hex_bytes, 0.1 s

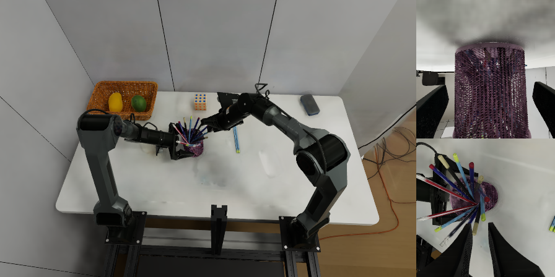R 5 743 511, -50 85 18, 84 43 32, 19. L -91 863 520, 86 49 11, -13 2 99, 100. Camera 916, -1 85 53, 100 1 0

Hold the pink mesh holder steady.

800800800800800800D16800800800800800800027
